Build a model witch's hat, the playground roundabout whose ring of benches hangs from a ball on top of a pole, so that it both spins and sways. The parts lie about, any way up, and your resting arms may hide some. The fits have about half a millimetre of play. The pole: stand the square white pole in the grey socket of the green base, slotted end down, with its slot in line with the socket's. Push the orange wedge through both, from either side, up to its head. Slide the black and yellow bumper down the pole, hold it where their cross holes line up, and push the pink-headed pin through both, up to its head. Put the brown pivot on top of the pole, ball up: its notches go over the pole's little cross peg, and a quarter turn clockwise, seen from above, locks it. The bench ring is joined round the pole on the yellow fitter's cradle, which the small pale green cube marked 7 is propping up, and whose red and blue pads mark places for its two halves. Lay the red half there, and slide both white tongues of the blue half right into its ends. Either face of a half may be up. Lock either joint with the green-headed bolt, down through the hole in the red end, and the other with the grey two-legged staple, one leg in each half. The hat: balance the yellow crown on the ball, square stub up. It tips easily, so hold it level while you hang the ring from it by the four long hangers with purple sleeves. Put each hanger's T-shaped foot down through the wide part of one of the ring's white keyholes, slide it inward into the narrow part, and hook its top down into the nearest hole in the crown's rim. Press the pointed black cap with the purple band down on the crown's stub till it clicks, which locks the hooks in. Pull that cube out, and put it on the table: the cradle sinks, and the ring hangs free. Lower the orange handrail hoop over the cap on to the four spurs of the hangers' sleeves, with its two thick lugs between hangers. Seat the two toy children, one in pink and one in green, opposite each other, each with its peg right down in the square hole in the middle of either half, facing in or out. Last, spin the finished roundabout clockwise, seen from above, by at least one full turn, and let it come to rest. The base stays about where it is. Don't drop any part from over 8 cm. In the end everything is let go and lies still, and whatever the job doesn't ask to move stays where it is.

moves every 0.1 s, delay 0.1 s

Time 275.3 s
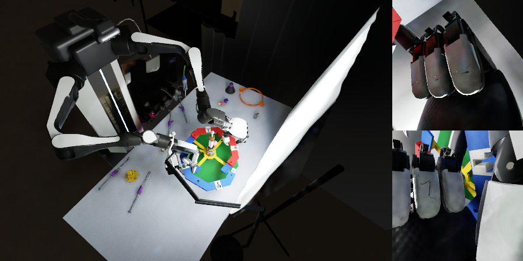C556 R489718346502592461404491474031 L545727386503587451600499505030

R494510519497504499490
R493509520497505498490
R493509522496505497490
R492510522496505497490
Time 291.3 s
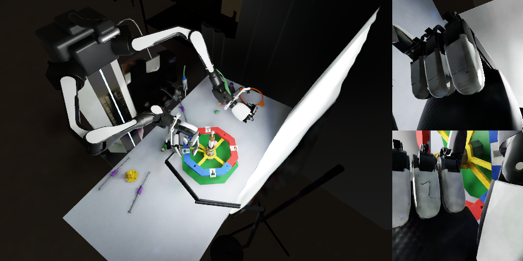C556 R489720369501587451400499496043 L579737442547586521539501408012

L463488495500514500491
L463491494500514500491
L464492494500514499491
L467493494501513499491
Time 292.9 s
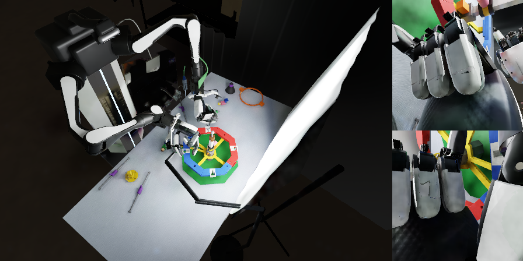C556 R489720369501587451400499496043 L525735429547587484465502406012

L466498491500513501491
L465498490500514501491
L467498490500513501491
L467500490500512501491
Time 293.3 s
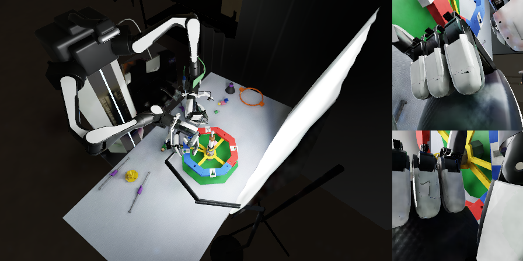C556 R489720369501587451400499496043 L511735425543587476447502415012

L466501489499512501491
L464503488498513502491
L464505486498514501491
L463508485498515500491
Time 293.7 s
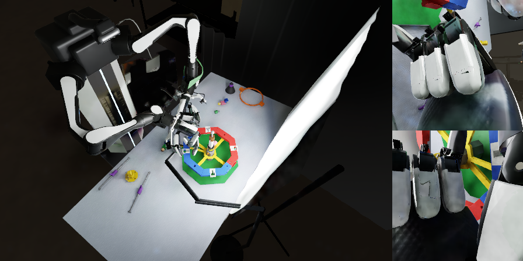C556 R489720369501587451400499496043 L499735422538587468433502426012

L469507487498513500491
L471508488498512501491
L473508488498511501491
L476508488499509501491
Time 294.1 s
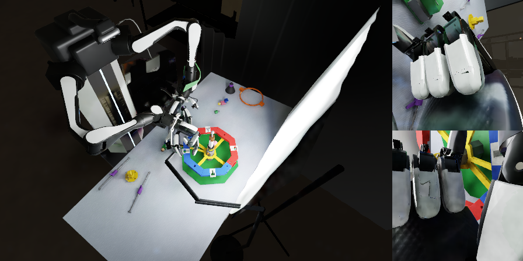C556 R489720369501587451400499496043 L486738418531586460420500439012

L479507490499508501491
L488503493499505500491
L492505495499503500491
L494507496
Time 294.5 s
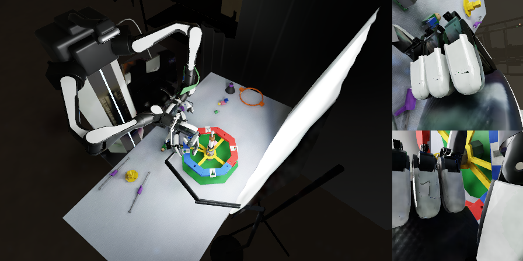C556 R489720369501587451400499496043 L480741415526586457415499447012

L493509497499502501491
L493508497499503501491
L495506497
L495506498500502500491
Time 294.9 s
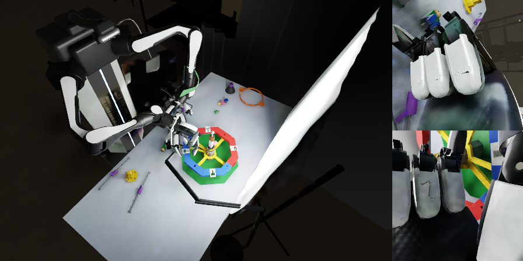C556 R489720369501587451400499496043 L478743414525586455414499450012

L495506498
L495505498500502500491
L497503499
hold
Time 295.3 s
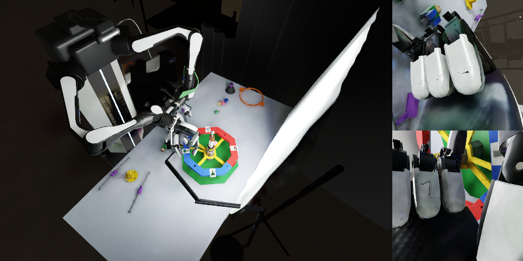C556 R489720369501587451400499496043 L476745413524586454412499452012

hold
hold
L500502499
L500506499499500501491
L500505499
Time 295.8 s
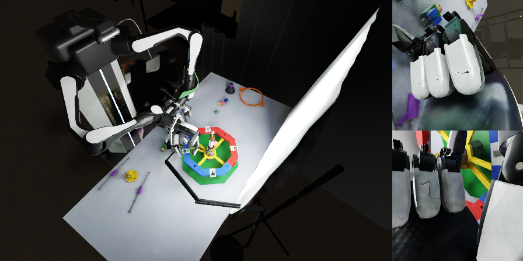C556 R489720369501587451400499496043 L476746413524586454412499452012

L499506500
L499506499
L500505500
L500504501
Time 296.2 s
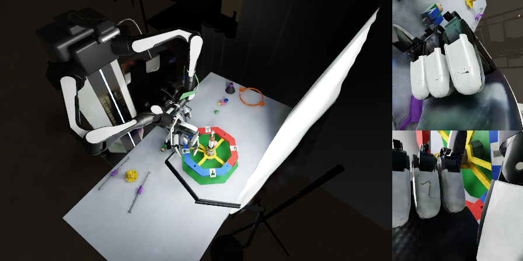C556 R489720369501587451400499496043 L476748412523585452412497453012

L501504501
L500500500500500500491
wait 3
L500501500500500500522
L500501500500500500522
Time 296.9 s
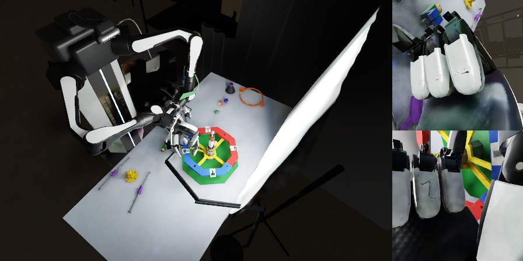C556 R489720369501587451400499496043 L476748412523585452412497453012

R494496512502496502514 L500501500500500500514
R488493523504492504514 L500500500500500500510
R484490532505489503521 L497494510500500500507
R484487534504488501517 L494489519501500500506
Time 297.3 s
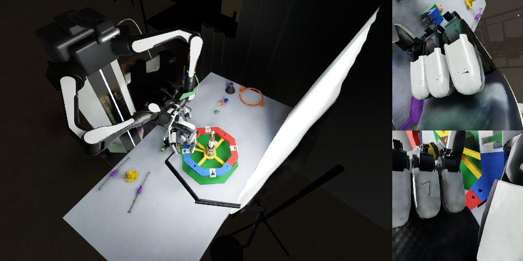C556 R486720374499589454401494490051 L475748413523585452412497453023

R485488528503490500513 L492488521502500501505
R483498527502490500520 L499487526504500500505
R481506528501489501518 L502487533506501500505
R480511528500488502514 L503487535506502500505
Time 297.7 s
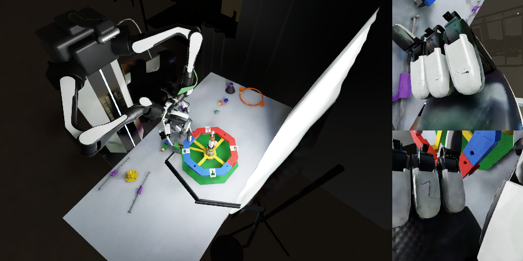C556 R481716385506590456403495476066 L473745422522587456412498453024

R484518528499489503520 L505487535506502500500
R490523527497490502517 L507488536507503500500
R494526527497491502513 L508488536508503500500
R498533522497493501511 L509487536508502500500
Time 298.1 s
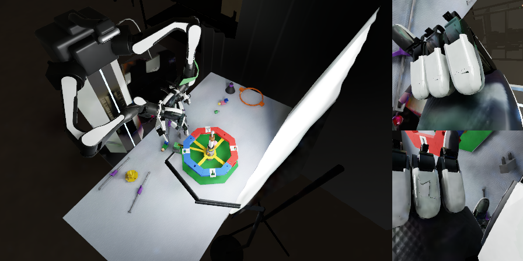C556 R476722395511589456407493463082 L474741436519591463410501456024

R502537516496494499509 L509486535508502500500
R502537511495496499507 L507487533508502500500
R499528508497497501505 L506491521505502499500
R498515506 L506494517504501500500
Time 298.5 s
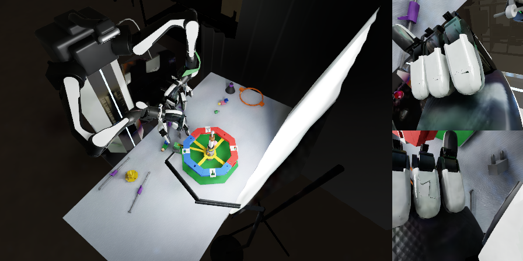C556 R477733399516585451410492457088 L477737449518594473409505459024

R499505503 L507497516503500500500
R501500502 L507498516503500500500
L507499514503500500500
L505498511
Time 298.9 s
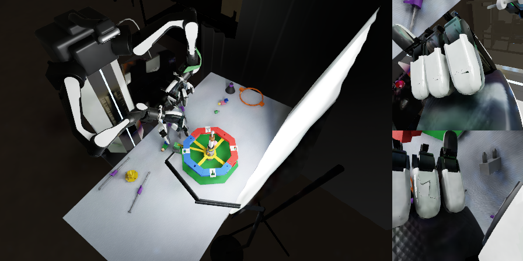C556 R477736400516585450411491456088 L478736455517596477409506459024

L505498508
L504499507501500500500
L504499507
L504499507502501500500
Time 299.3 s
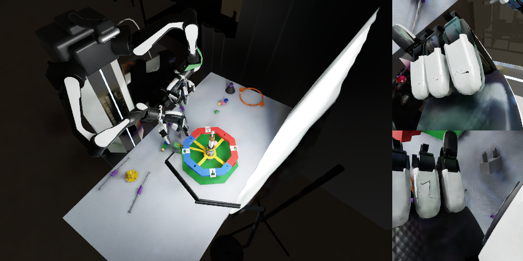C556 R477736400516586451411491456088 L480736458517596479409507460024

L504499506
L503498503
L502499501
hold
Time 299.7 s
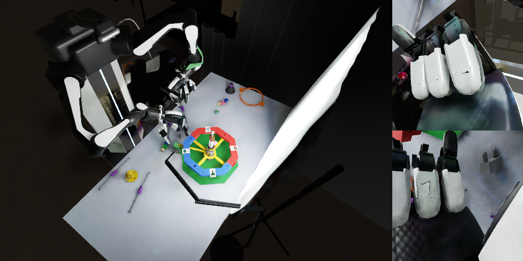C556 R477736400516586451411491456088 L481736460516597480409507460024

hold
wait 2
R499503505500500500485
R498506510501500499485
R496512520502499498473
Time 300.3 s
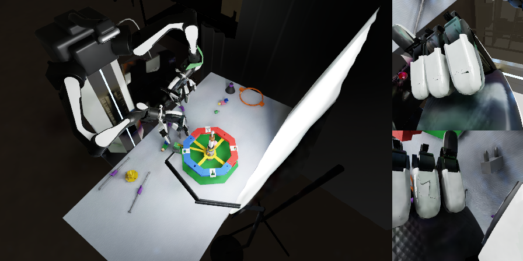C556 R477736401517585451411492456084 L481736460516597480409507460024

R493517527502499498478
R491520531503498499470
R491520532503498499479
R493515524502499499488
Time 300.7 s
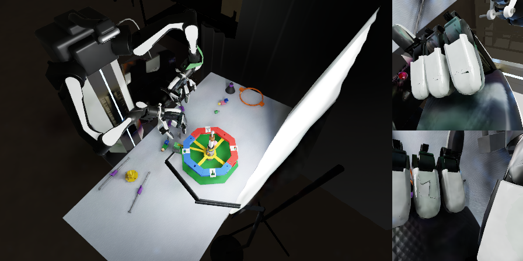C556 R476740410521586453411497455050 L481736460516597480409507460024

R495514519502499499487
R496513516502499499490
R497512510501499500493
R499509502500499501495
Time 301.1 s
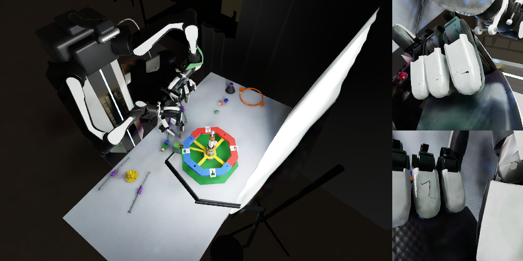C556 R475745416523587456411500454034 L481736460516597480409507460024

R502506496
R503504493
R503504491
R503504491
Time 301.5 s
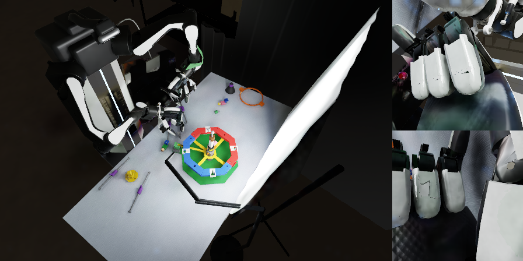C556 R475747416523587456412500453031 L481736460516597480409507460024

R503504490
R502503492
R500502494
R499502497
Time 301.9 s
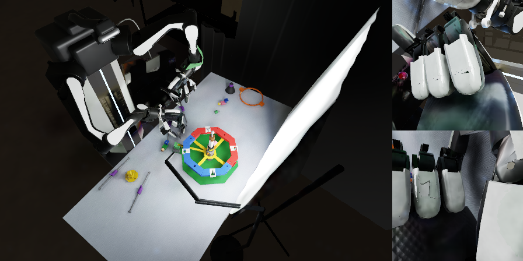C556 R476748414523587456412500453031 L481736460516597480409507460024

R499501499500500500471
R500501499500500500471
R500501499500500500484
R500500499500501500490
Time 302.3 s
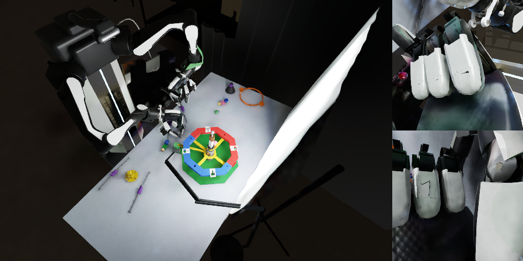C556 R476748414523587456412500453014 L481736460516597480409507460024

R500500499500501500490
R500500500500500500490
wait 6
R499486499 L509500494501499495505
R499471499502501500490 L519500489502497490505
R495463494507504501490 L529497484501496486506
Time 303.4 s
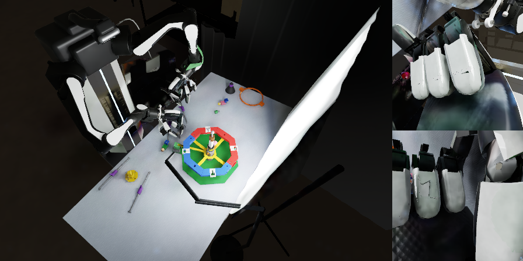C556 R475747413521588456411498454014 L483736459520596481409512460025

R492460491511505501490 L533494483500496485506
R492469489509505501490 L526495486500496489506
R489471487509506501490 L526493487500496489506
R485471489511507502490 L528491485500495487506
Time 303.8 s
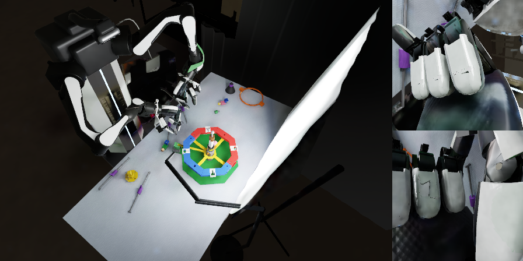C556 R471736411516593467409501459014 L494735453538591483415527456027

R488473490509505501490 L525491487500495489505
R490473491510505500490 L525489485498496488506
R488475492512507500490 L527487483498496486506
R491479493510506500490 L522489486498496489505
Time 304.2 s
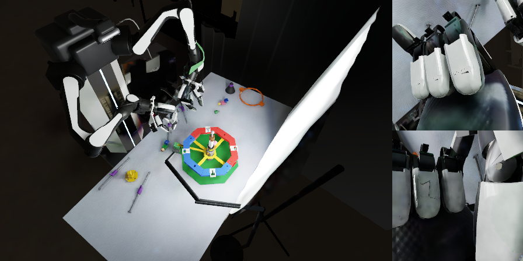C556 R466728409510598481406503467014 L504731448553583485423540451028

R494480493510507499490 L521488483498496488506
R494480494513510499490 L523487479499495485505
R497484495508507498490 L516489484498496489505
R501485495508507497490 L509492485500495491506
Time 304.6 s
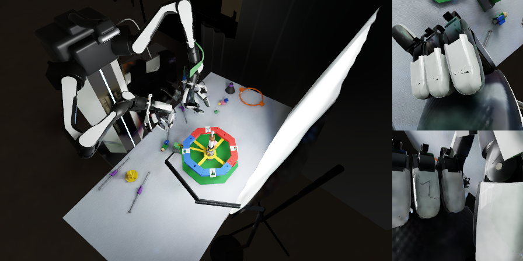C556 R462722408508600496403507478014 L514726440568572486434552445029

R500487497513509498490 L508495484504492489506
R504485495514511498490 L508490481505490487506
R507485493514513497490 L505489484506489488506
R510486493514513497490 L502488478507494487507
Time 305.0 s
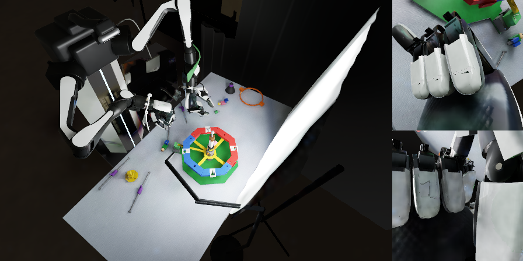C556 R462718408511599513401512493014 L519723436581559499451565442031

R511488494514512497490 L499489472509497487506
R512488493514512497490 L500489469512500490507
R513488491513513497490 L502487465513504490507
R513489490513513498490 L505481469514504493509
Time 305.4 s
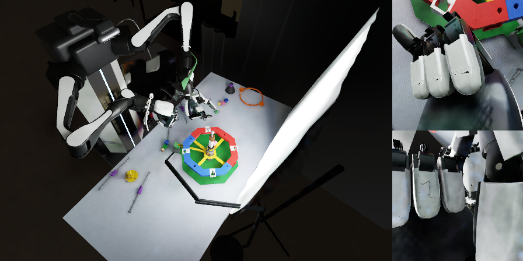C556 R465714407517594531402514512014 L521717426591541507467581451034

R513489489514512498490 L508476473516503494508
R509492491508507499490 L505484484510501497507
R506491486508508499490 L500494492503500499506
R505490484512510500490 L497501498501500501505
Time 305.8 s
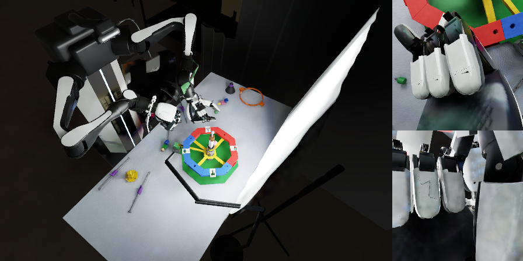C556 R469711404523587543405511528014 L524709417594533510472589465038

R507488477514512499490 L498501499
R508487472515513497490
R514493473515513496490
R520499476514513496490
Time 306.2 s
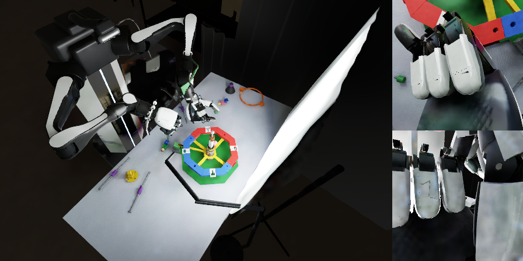C556 R471708398531576556410505543014 L524710418594533510472590466038

R528506486512511496490
R534511496511510495490
R527511503508506497490
R525513507506504498490
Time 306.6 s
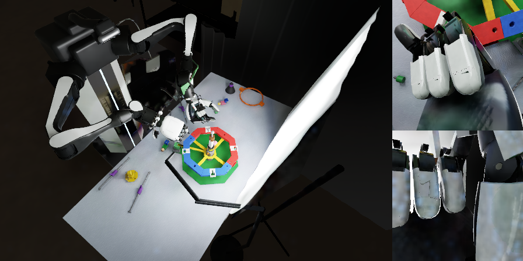C556 R482709393547562563419502558014 L524710418594533510472590466038

R526512508507505497490
R524512509506505497490
R519511508504504498490
R511507506502502499490
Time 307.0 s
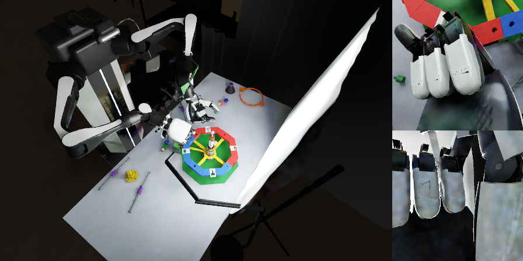C556 R491713395554554565423500564014 L523710418594533510472590466038

R507508505502501499490
R506509503
R505511502501501500490
R505509503
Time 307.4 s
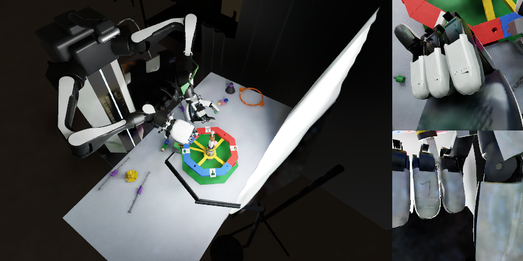C556 R494716396556552565425500566014 L523710418594533510472590466039

R505508504501500500490
R505507504501500499490
R504508503501501499490
R503507503
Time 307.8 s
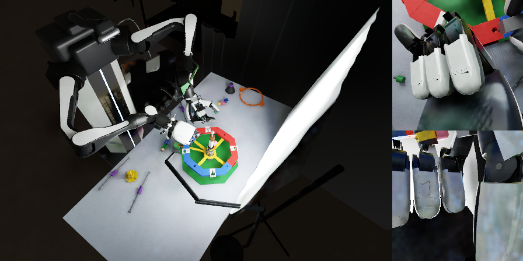C556 R496718397557550565425500567014 L523710418594533510472590466039

R501504502
hold
hold
hold
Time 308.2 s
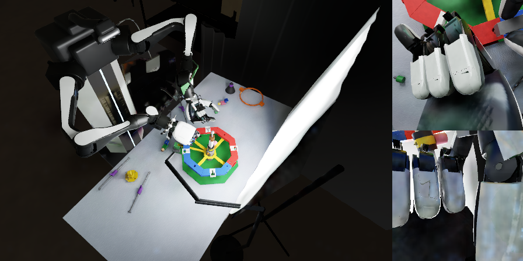C556 R496720397557550565425499567014 L523710418594533510472590466039

R500500501
R499501501499501499490
R498502500498501499490
R498503500498501499490
R499503500
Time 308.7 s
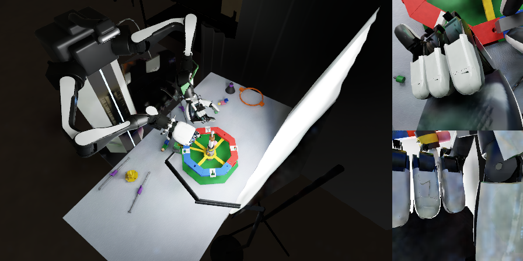C556 R496720396559550563427502568014 L523710418594533510472590466039

R500504499
R500502499
hold
hold
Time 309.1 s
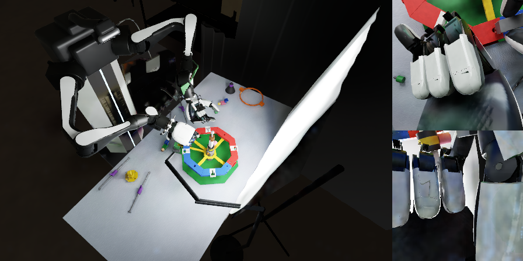C556 R496721396560550563427502568014 L523710418594533510472590466039

hold
R500501501499499499490
R499503502499498498490
R499504501
R498505501
R499504500
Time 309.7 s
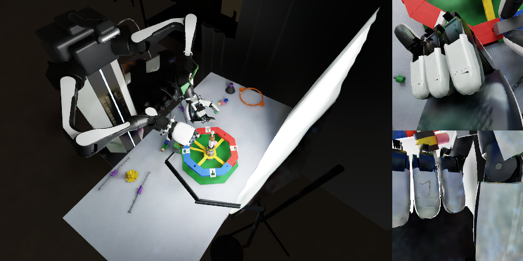C556 R496722397559550563426504567014 L523710418594533510472590466039

R500504500
R500505499
R500506500
R500506501
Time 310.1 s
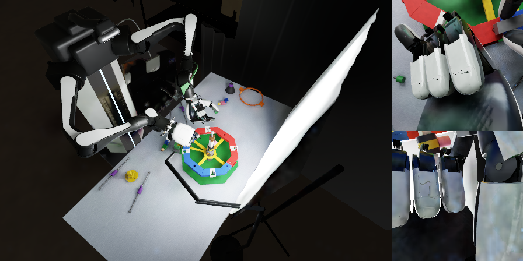C556 R496723396560550563426504567014 L523710418594533510472590466039

R499505501
R499505501
R500505501
R500507501
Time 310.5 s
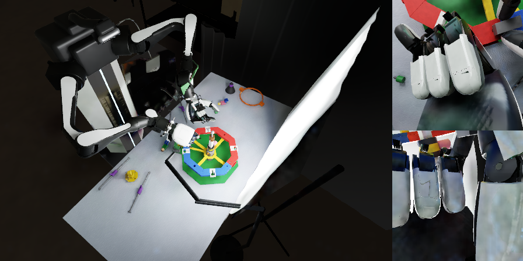C556 R496724396560550563426505567014 L523710418594533510472590466039

R499507501
R500500500500500500490
hold
R499500500
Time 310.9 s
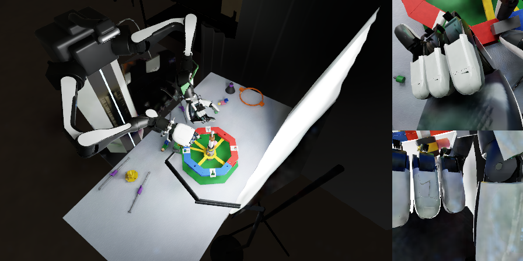C556 R496724397560549563426506567014 L523710418594533510472590466039

hold
R499502501
R500504501
R499505500
R499507501
R500500500500500500490
R500500500
hold
